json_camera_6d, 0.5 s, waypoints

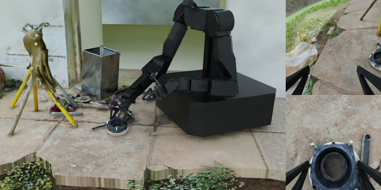R -156 156 1908, -45 89 -8, -72 -31 62, 99. L 19 20 1655, -87 47 -18, -22 -4 98, 99. Camera 878, 0 -94 -34
{"right": {"position": [-0.156, 0.156, 1.908], "rotation": [-0.528, -0.342, -0.778, -0.719, -0.307, 0.623], "gripper": 0.099}, "left": {"position": [0.019, 0.020, 1.655], "rotation": [-0.451, -0.882, -0.135, -0.219, -0.038, 0.975], "gripper": 0.099}}

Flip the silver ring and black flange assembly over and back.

{"right": {"position": [-0.153, 0.166, 1.911], "rotation": [-0.470, -0.309, -0.827, -0.731, -0.389, 0.561], "gripper": 0.100}, "left": {"position": [0.017, 0.019, 1.656], "rotation": [-0.451, -0.882, -0.135, -0.219, -0.038, 0.975], "gripper": 0.099}}
